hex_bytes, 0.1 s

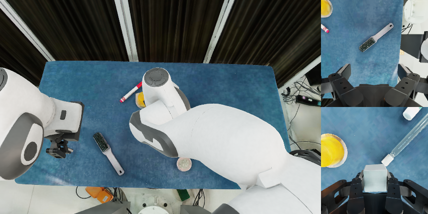R -8 826 268, 1 100 -2, 77 -2 -64, 34. L -264 605 135, 1 100 -2, -2 -2 -100, 85. Camera 907, 0 94 35, 100 0 0

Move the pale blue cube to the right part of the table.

85B89C7FD800800800FEC800800800800800800003
